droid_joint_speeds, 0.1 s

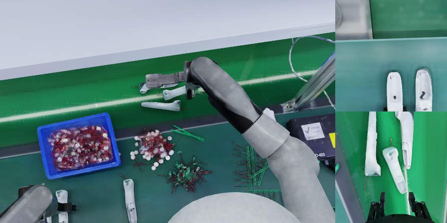R joints 62 12 -53 -58 -41 42 79, 590 -83 95, 30 3 -95, 95 -12 30, 46. L joints -96 86 128 -114 56 -46 -42, 253 384 19, 0 1 -100, 0 100 1, 27. Camera 117 62 1073, 37 -6 -93, -16 -99 0

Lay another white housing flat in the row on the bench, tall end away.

[0.44, -0.16, -0.58, 0.76, 1.27, 0.23, -0.01, 0.34, 0.00, 0.00, 0.00, 0.01, 0.00, 0.00, 0.01, 1.00]
